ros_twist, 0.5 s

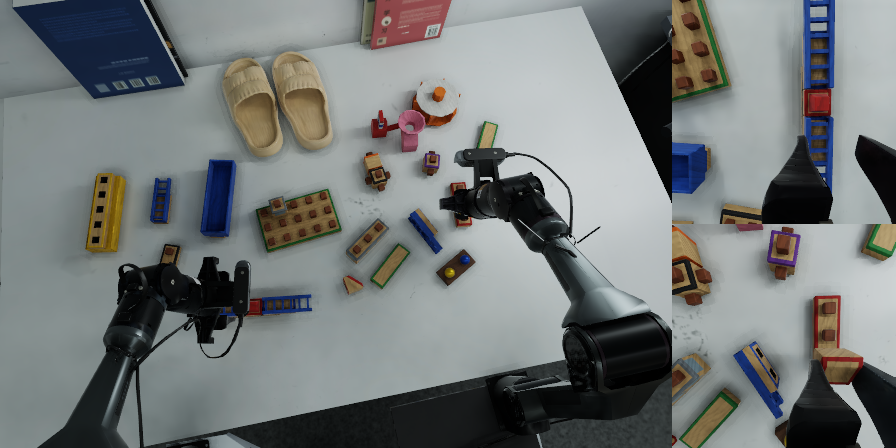R 360 -301 78, 25 -4 -97, -16 -99 0, 31. L 259 179 84, -4 -26 -96, -98 18 -1, 47. Camera 118 13 930, 29 -6 -96, -19 -98 0

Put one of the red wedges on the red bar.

right_twist: {linear: {x: -0.015, y: -0.012, z: -0.020}, angular: {x: 0.00, y: 0.01, z: 0.03}}
right_gripper: {position: 0.018}
left_twist: {linear: {x: 0.000, y: 0.000, z: 0.000}, angular: {x: 0.00, y: 0.00, z: 0.00}}
left_gripper: {position: 0.047}
